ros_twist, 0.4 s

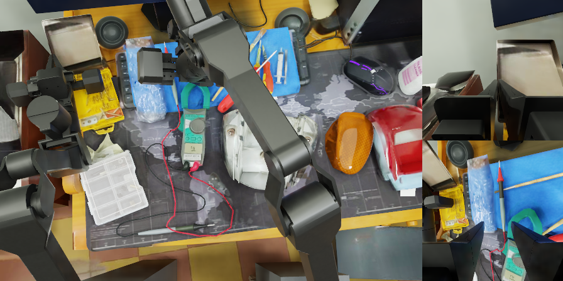R 471 60 104, 22 38 -90, 11 -92 -37, 39. L 540 337 60, 96 26 -6, 25 -95 -16, 1. Camera 152 1 752, 27 -1 -96, -3 -100 0

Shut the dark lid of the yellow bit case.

right_twist: {linear: {x: 0.001, y: 0.004, z: 0.001}, angular: {x: 0.00, y: 0.00, z: 0.00}}
right_gripper: {position: 0.039}
left_twist: {linear: {x: 0.000, y: 0.000, z: 0.000}, angular: {x: 0.00, y: 0.00, z: 0.00}}
left_gripper: {position: 0.000}
